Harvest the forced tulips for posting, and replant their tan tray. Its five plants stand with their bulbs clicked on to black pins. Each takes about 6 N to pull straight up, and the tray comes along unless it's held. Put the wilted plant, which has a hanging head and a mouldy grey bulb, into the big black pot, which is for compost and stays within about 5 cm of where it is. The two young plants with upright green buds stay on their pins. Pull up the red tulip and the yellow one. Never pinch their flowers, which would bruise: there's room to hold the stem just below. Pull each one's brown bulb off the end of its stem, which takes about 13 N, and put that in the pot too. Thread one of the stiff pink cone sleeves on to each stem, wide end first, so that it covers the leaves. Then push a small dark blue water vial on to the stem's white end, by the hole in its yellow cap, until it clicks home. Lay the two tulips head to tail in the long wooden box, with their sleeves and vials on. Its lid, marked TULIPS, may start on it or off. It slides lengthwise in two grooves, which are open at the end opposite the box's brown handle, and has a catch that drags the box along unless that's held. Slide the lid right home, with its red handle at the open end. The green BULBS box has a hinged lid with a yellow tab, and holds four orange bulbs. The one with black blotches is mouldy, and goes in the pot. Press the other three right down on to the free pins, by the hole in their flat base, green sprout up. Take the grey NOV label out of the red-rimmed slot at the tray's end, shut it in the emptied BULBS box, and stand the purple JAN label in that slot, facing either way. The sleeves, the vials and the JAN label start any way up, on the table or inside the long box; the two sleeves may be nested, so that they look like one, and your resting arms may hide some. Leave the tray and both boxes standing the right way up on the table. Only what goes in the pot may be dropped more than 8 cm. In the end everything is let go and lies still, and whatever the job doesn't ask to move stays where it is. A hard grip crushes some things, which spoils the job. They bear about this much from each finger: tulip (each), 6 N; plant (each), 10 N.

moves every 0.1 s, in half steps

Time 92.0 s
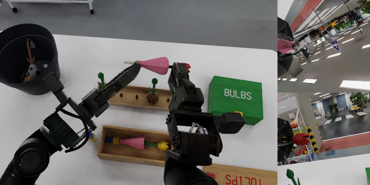C563 R522649349492534593477591465008e559655217 L497642343575484564523416452029e406652226

L435534448501502516500
Re524494513 L435550446505508532500
Re527494516 L432568445508512548500
L430582446510516560500
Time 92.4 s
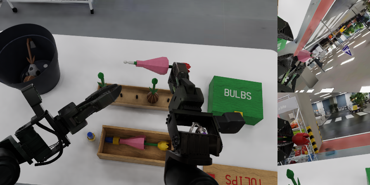C563 R522649349492534594478591465008e562654218 L484654332581503559541427446029e390643219

L430586444512518564500
L430582444512516564500
L431584441509516563500e436432486
Re522494514 L432586443509518563500e445434489
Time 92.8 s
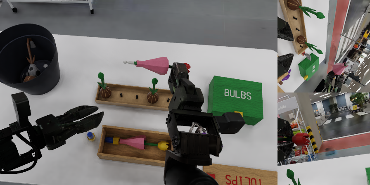C563 R522649349492535593477591464008e562654218 L469672321578536551562456435029e374629218

Re522494514 L430584444509516563500
L432584443510516564500
L433584441509518563500
L433582441509518563500
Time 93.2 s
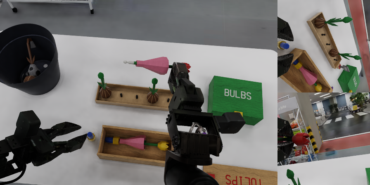C563 R522649349492534594478591465008e564653220 L454690311559565547566494425029e365616219

L463550460504510537500
L497514480498504507500
L501502496
hold
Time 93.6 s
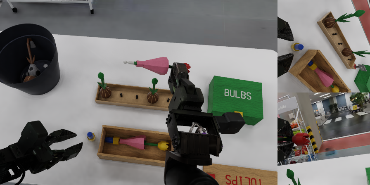C563 R522649349492535593477591464008e564653220 L451693307554571546564500424029e364613220

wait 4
L512516511
L521528518
L521526518
L518522515
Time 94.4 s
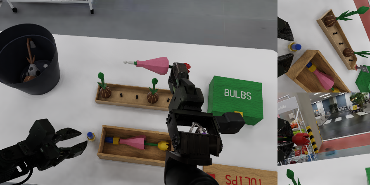C563 R522649349492535593477591464008e565653220 L454698310554571546564500424029e367619222

L515520514
L514518510
L511514509
L508510506
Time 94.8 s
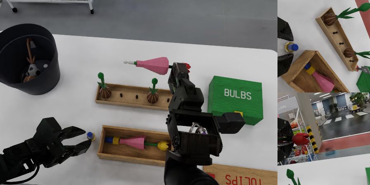C563 R522649349492535593477591464008e565653220 L457701312554571546564500424029e369623224

L508510504
L508510506
L510512505
L508508506
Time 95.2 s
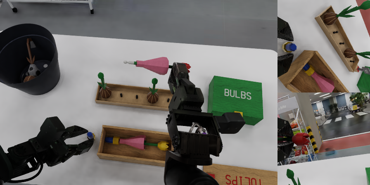C563 R522649349492535593477591464008e565653220 L458703313554571546564500424029e371626224

L505506502
hold
hold
hold
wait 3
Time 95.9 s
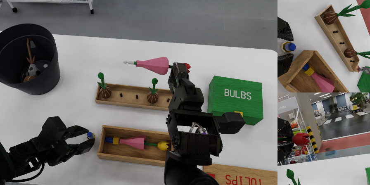C563 R522649349492535593477591464008e565653220 L459703313554571545564500423029e371626225

L500500500501502502470
L500500500501502502470
L500498500500500500479
L500498500500500500482
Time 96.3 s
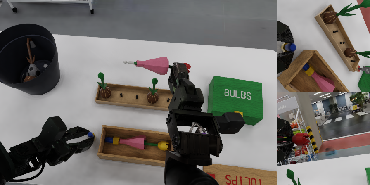C563 R522649349492535593477591465008e565653220 L459704313554571545564500423018e371626225

L500500500500500500482
L498500501500500500482
L498470501
L501440502499498498490
L514412527495488474490
L524402545489480451490
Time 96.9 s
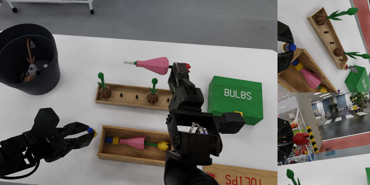C563 R522649349492535593477591465008e565653220 L461690315561565545567488427018e371625224

L522402556487474443490
L520406557485472444490
L522404556484472442490e548556481
L522402558484472442490e559562486
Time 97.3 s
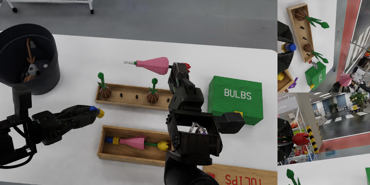C563 R522649349492535593477591465008e565653220 L467671325575542551566450444018e378633220

L522402558484472442490
L520404559485472444490
L522404556485474444490
L523402555484474442490
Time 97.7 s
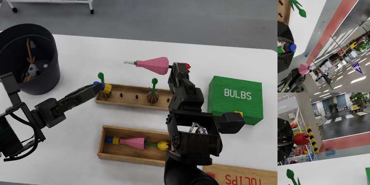C563 R522649349492535593477591465008e565653220 L472651336576517562548420464018e391644219

L523402555484472442490
L525404553484472442490
L518444528492486465490
L509480507499498490490
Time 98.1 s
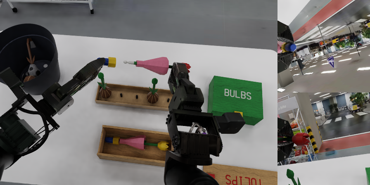C563 R522649349492535593477591465008e565653220 L476636344569500572525406476018e404651219

L499498503
hold
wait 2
L511500501
L522500501501498502490
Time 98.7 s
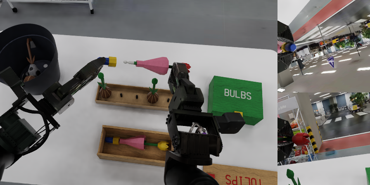C563 R522649349492535593477591465008e565653220 L476636344569500572525406476018e404651220

L528500503
L530496500501498502490
L528500501e498500507
L530502500e494498508
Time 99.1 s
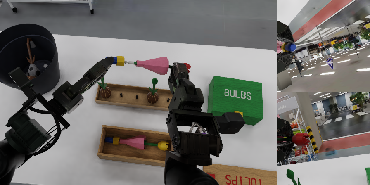C563 R522649349492534593477591465008e565653220 L482637345568501574527407477018e407652220

L527506499
L523504500
L520502502
L513502500
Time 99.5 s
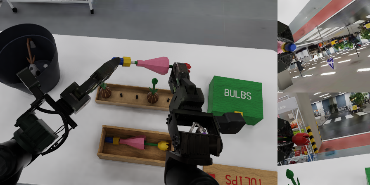C563 R522649349492534594477591465008e565653220 L486638345568501573527407477018e407653221

L514502497e489496506
L516502499e488496508
L520504497
L518502498
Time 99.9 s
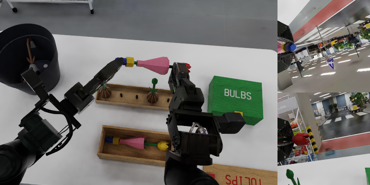C563 R522649349492534594477591465008e565653220 L488638345568501574527407477018e406652222

L512502498
L509502497
L509502495
L509502495
L509502495
L509502495
L509502495
L509502495
L509500495
L509500495
L509502495
L509502495
L509500495
L507500495
L507502495500502500516
L507502495500502500516
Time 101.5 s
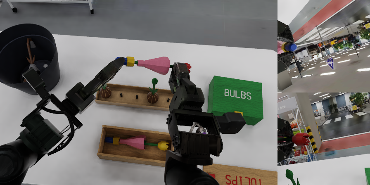C563 R522649349492534594477591465008e565653220 L488638345567501574527407477019e407652222

L507500495500502500513
L500500500500500500506
hold
hold
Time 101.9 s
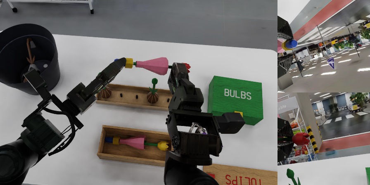C563 R521649349492535593478591464008e565653220 L489638345568501573527407476033e406652222

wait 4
L479500477
L460498457
L434518462501498515500
L423534474504498528500
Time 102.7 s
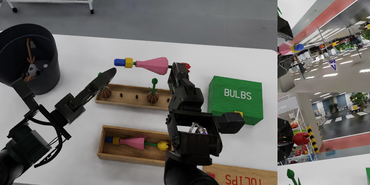C563 R521649349491534593477591465008e567652220 L481641338568505573533409476033e399649215

R487510486504474486500 L412554490508496546500
R471520472505448473500e624450480 L407568501508494559500
R479526465505440466500 L404572504508494561500
R477520465507440466500 L406570503508496561500
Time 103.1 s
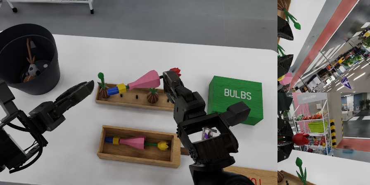C563 R514653343463535586507593465008e586643218 L463655337559528576567431473033e386640212

R481520469508442468500 L406572503506496561500
R481524469508440468500 L406568505508496561500
R481524471507440466500 L408570504508496561500e472472493
R482522472507442466500e532454550 L410570502508496561500e479476495
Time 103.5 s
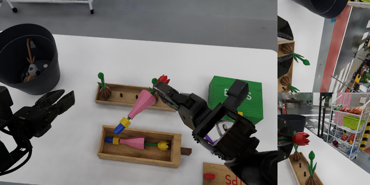C563 R507658334437543565542589481008e601629225 L443671338540546579591469472033e379633211

R478522472508442468500e512468559 L410568502508496559500
R478522474508442470500 L413572500506496559500
R478520474508440470500 L451544498503498533500
R474520475508440470500 L490514497500500506500
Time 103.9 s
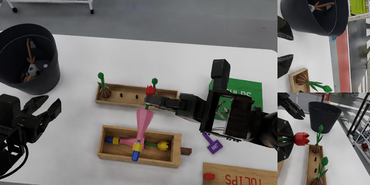C563 R501663326425556535563577510008e601623241 L430682338522553582597500474033e375630212

R473518476508440470500
R470518474508440470500 L497496503
R470518474508440470500 L498496505
R469518473507440470500 L498496505
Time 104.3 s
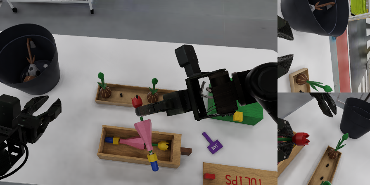C563 R496668320429570508567563540008e592618259 L430682338522553582597500474033e375629212

R469518473507440470500 L499496503
R469520471508440468500 L499496503
R468524469508440468500
R467528467507438470500e414432568
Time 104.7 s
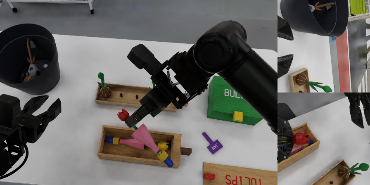C563 R488673311451585481551545574008e572608279 L430682338522553582597500474033e375629212

R466540463508438470500e413424560
R474556462511438464500
R474572454507438466500
R472580455507436466500
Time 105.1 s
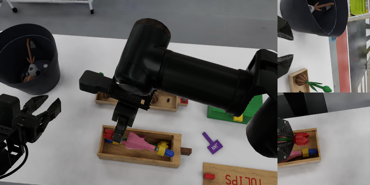C563 R481685303483594471520532592008e553596288 L430682338522553582597500474033e375629212

R489550474505464479500
R502516495504490492500
R510502509
R504502505
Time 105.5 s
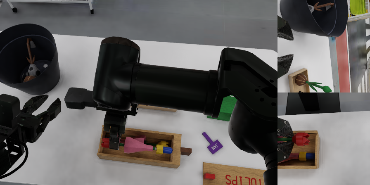C563 R480689300492595472512529595008e544595289 L430682338522553582597500474033e375629212

R503502503
R503500503
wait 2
R502524499
R501544497
R500538494
R496530495497498499500
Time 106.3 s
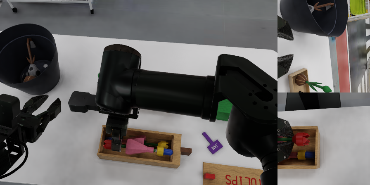C563 R481695301492596472513529595008e544598288 L430682338522553582597500474033e375629212

R497528497
R498528494
R498524494
R496516495
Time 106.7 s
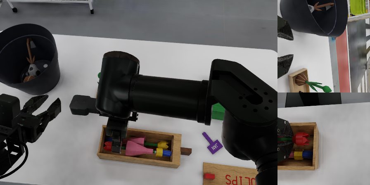C563 R481700300493595471513530595008e542600288 L430682338522553582597500474033e375629212

R497514497
R496512499
R497514499
R497514499
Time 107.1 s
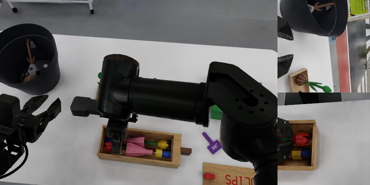C563 R480703300493595471513530595008e541601287 L430682338522553582597500474033e375629212

R499514496
R499510498
R499504498
hold
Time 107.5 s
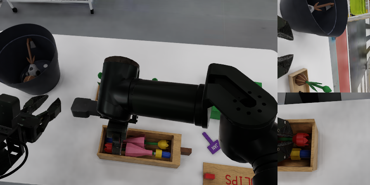C563 R480704300492595471513530595008e541602287 L430682338522553582597500474033e375629212

hold
R497502499502498499510
R497502499502498499510
R499500496500500500507
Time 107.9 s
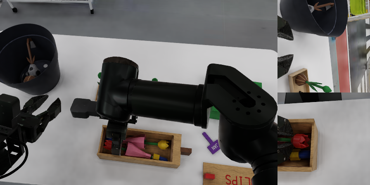C563 R480704300493596472512529595015e541602287 L430682338522553582597500474033e375629212

hold
hold
hold
hold
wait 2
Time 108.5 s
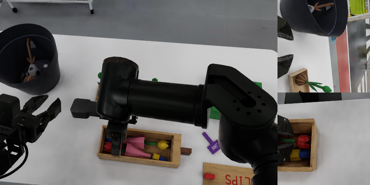C563 R480704300493596472512529595016e541602287 L430681338522553582597500474033e375629212

R502478506
R503458514
R501454521502494512500
R502462518505490526500
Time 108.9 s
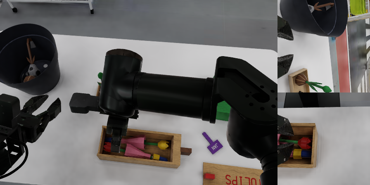C563 R480697301487595471508530595016e546598288 L430681338522553582597500474033e375629212

R508470516507490532500
R506472513507490532500
R503472509507488532500
R504474511507488533500e583512476
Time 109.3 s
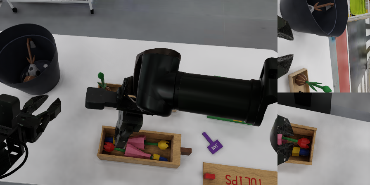C563 R480692303470591473495526596016e562597286 L430681338522553582597500474033e375629212

R508474512507490533500e584518467
R511476509505494534500
R553484511516522528500
R598494515522550522500
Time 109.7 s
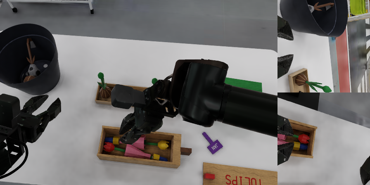C563 R487687307446583487496513599016e585601273 L430681338522553582597500474033e375629212

R619498507520560516500
R614498505522562514500
R614498505522562514484e596508350
R616502504522562514484e575498351
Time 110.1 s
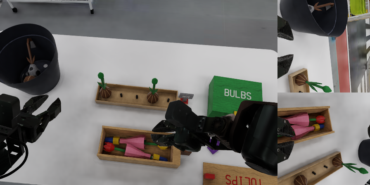C563 R511686310440575528541498591005e609602245 L430681338522553582597500474033e375629212

R616508504522564514490
R617512502521564512500
R618520499519562512500
R618528497519562512500
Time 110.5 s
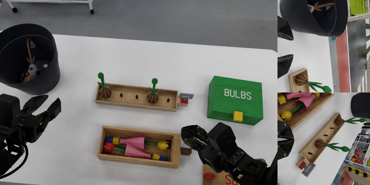C563 R535687314456561566579491561000e617599224 L430681338522553582597500474033e375629212

R622538498519564512500
R618542497519562512500
R620544497519562512500
R612542499519562512500
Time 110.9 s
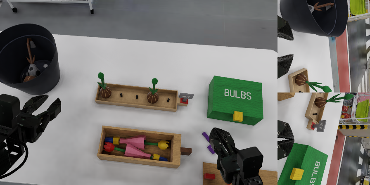C563 R561692315489545589599493516000e615605219 L430681338522553582597500474033e375629212

R612542499519562512500e471580489
R609538502522560514500e461588486
R565526499513536506500
R515512499503508501500
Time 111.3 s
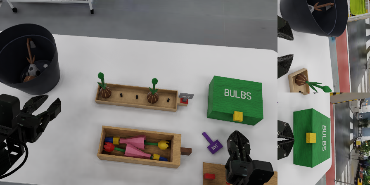C563 R578699315516535592599500483000e610617218 L430681338522553582597500474033e375629212

hold
hold
hold
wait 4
R502500525
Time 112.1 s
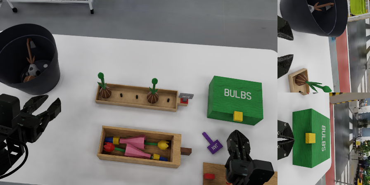C563 R578698316516535592599500483000e610617218 L430681338522553582597500474033e375629212

R504500549
R504480554
R502464542
R503438527
